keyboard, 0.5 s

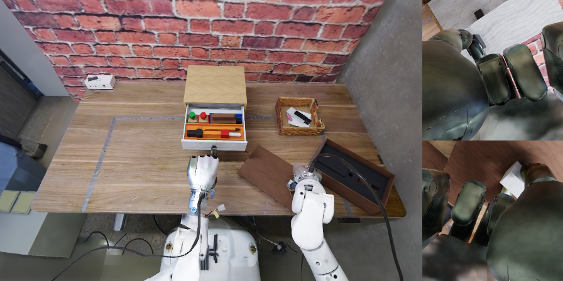R 314 757 265, -15 98 9, -62 -2 -79, 18, tips 43 -146 238, 44 -173 238, 32 -140 150, 53 -143 143, 67 -149 120. L 11 651 326, 21 68 70, -16 -68 71, 0, tips -1 160 229, -2 169 228, 4 149 142, 22 154 133, 41 162 118. Camera 833, 0 85 52, 100 0 0

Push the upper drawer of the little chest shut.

R> d47 r43 s3 x18 L> d2 w61
